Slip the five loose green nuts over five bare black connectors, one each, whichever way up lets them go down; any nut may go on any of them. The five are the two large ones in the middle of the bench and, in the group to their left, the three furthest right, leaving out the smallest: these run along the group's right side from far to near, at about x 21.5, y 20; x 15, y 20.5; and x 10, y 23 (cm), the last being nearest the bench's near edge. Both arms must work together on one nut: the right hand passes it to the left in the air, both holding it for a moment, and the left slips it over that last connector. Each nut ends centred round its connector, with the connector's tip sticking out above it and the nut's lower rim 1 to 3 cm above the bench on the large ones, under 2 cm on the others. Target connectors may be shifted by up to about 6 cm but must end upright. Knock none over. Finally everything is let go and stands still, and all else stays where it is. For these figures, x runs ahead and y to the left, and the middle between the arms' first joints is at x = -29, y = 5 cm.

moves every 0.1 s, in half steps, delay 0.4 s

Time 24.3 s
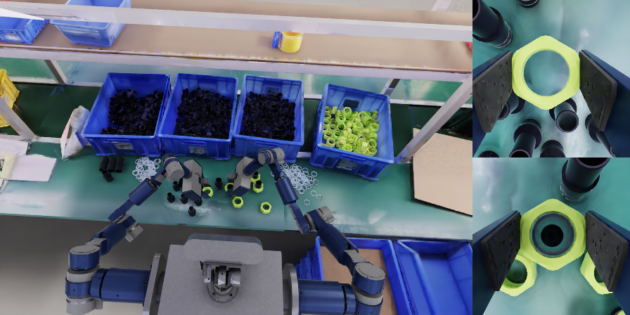C556 R500795405459591506513500599047e572741343 L475791398541591503505501400048e400751349

L487490519
L489492517
L491492514
L491492512
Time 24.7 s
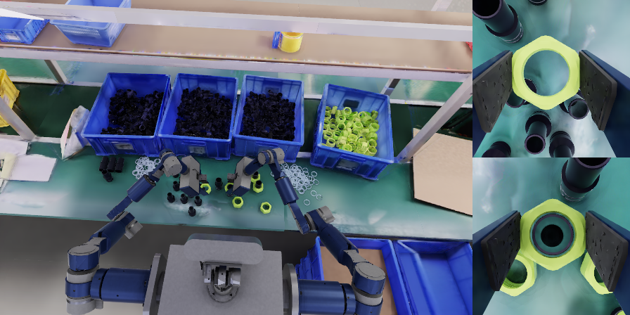C556 R500795405459591506513500599047e572741343 L473789401541591503504501400048e399749350

L490492510
L492494510
L494494510
L494496508
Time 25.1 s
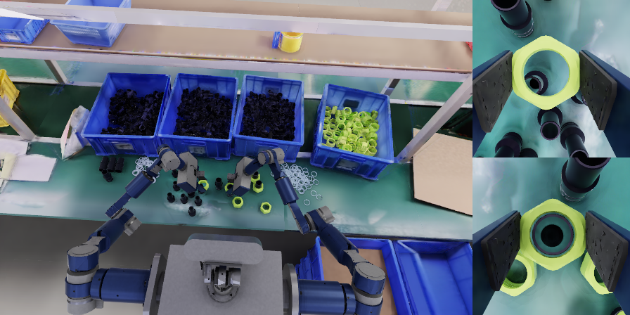C556 R500795405459591506513500599047e572741343 L471788404541591503504501400048e399747352

L494496506
L496496506
L498500504
L498506502
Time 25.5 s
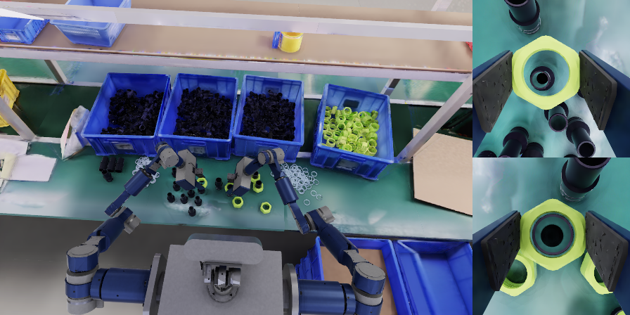C556 R500795405459591506513500599047e572741343 L469787406541591503504501400048e398745353

L498508502
L498508502
L498508502
L498508502
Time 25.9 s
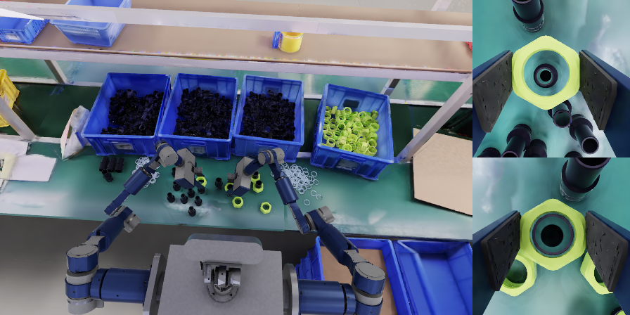C556 R500795405459591506513500599047e572741343 L468787407541591502504501400048e398745353

L498508502
L498508502
L498508502
L498504502
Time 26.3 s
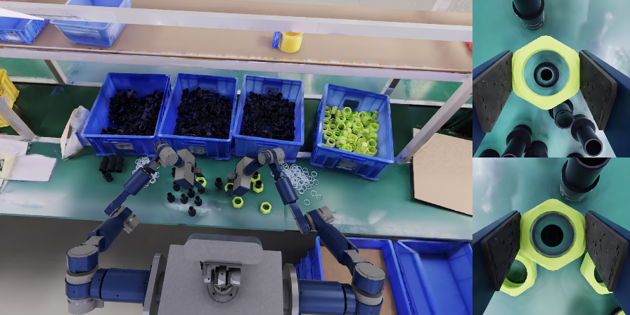C556 R500795405459591506513500599047e572741343 L468788407541591502504501400048e398745353

hold
hold
hold
R500510500 L502512500
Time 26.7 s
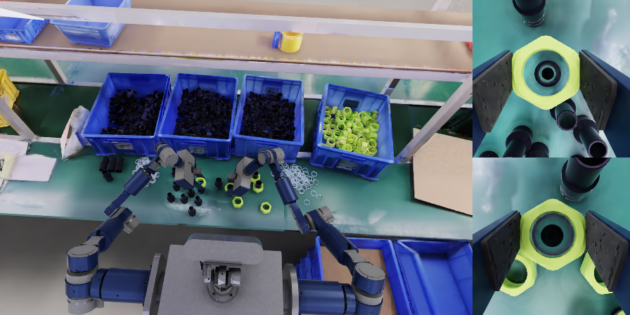C556 R500795405459591506513500599047e571741343 L468790408541591502504501400048e398746352

R500522500 L502524500
R500522500 L500528498
R500518500 L500528498
R500518500 L500528500
R500512500 L500520500
R500504500500502500514 L500520498
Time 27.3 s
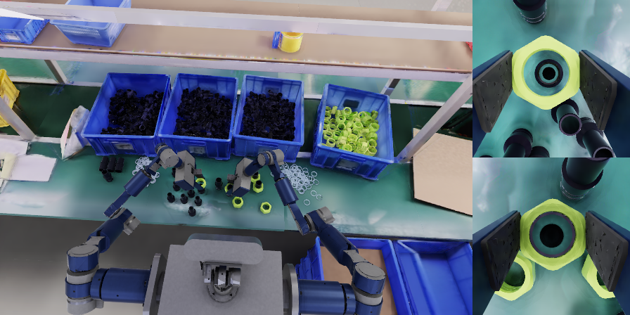C556 R500798405459591506513500599047e571742343 L468794408541591502504501400048e398747351

R500502500500502500509 L500524500
L500528500
L500518500
R500498500 L500520498
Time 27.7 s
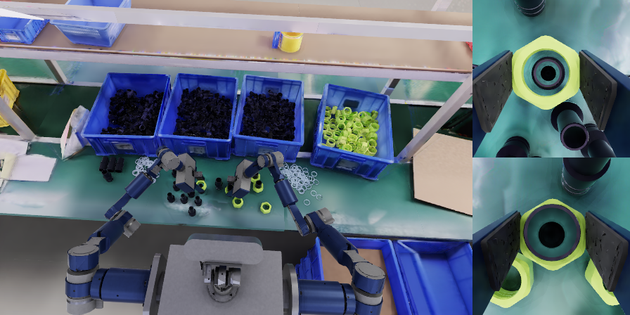C556 R500801405459591506514500599055e571742342 L468798408541591503504501400048e398749350

R500496500 L500524500
L500520500
R500488500 L500508500500502500514
R500480500 L500502498500502500509
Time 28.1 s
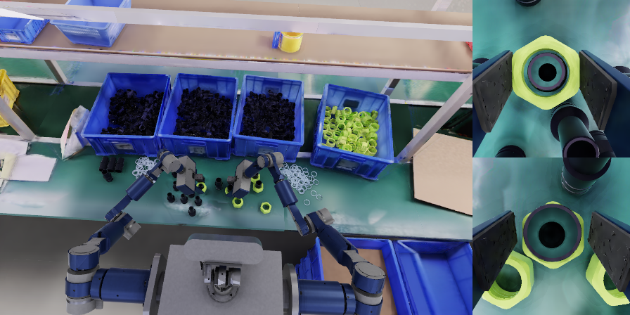C556 R500801405459591506514500599057e571743342 L468803408541591503504501400048e398750349

R508478496500502500500
R516478493500506500500 L500498500
R520480493500510500500
R514490495500506500500
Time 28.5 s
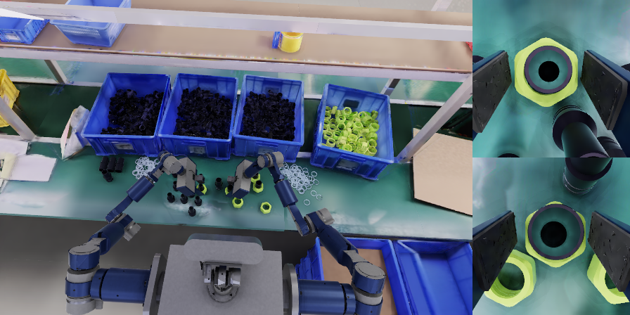C556 R501800404459591505514501599057e572743342 L467806408540591502504501400058e398751348

R516498493500506500500 L500490500
R524502491500510500500 L500480500
R527504489500512500500 L502478500
R527504489500512500500 L500478500
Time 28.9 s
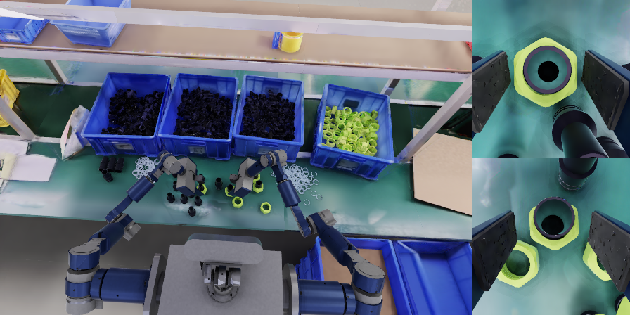C556 R504794404460591508519499598057e574745341 L467806408541591502503501400057e398751349

R522502489500510500500 L502476502
R518502491500508498500 L502472502
R516502493500506498500 L502470502500498500500
R516502493500508500500 L504470502
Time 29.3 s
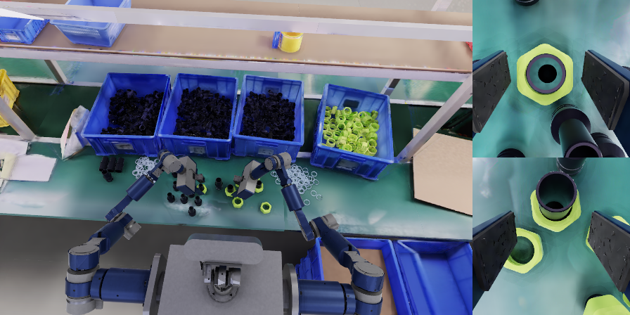C556 R509795402460591512527500596057e578749339 L468802408541591502503501400057e398750349

R518502493500508500500 L504470502
R518504493500506500500 L504470502
R514502493500506500500 L504476502
R514502493500506500500 L512484503500496500500
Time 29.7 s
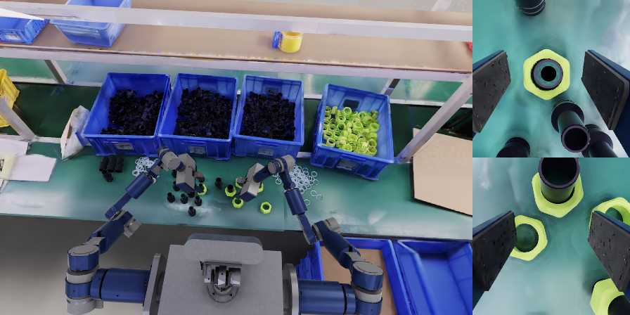C556 R512795400461591514533500595057e581752337 L468796408540591502504501400057e398748351

R514502493500506500500 L522488505500492500500
R516502493500508500500 L526488505500492500500
R516502493500508500500 L526488505500492500500
R516502493500506500500 L526488507500492500500
